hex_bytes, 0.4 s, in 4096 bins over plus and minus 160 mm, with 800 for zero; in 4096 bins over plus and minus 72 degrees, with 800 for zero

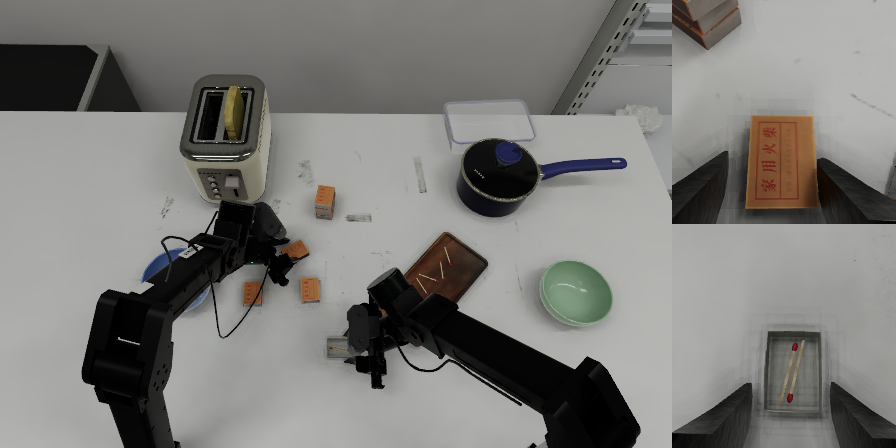R 31 888 241, -58 81 -1, 1 1 100, 47. L -95 886 446, 59 72 36, 53 0 -85, 51. Camera 902, 0 87 50, 100 -1 0

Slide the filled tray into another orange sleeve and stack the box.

7E980E80D7F07F58047F17F97FF8037FE7FC80270E
